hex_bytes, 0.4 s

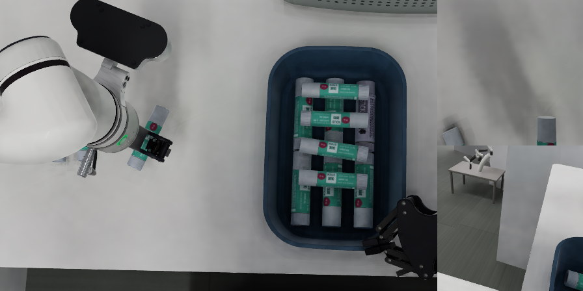R 80 840 33, -81 57 -14, -27 -14 95, 3. L -187 836 157, 2 100 6, 90 0 -43, 18. Camera 903, -11 98 18, 99 12 0

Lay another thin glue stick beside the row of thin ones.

800800800800800800FFF7CA60E90083781251CFFF
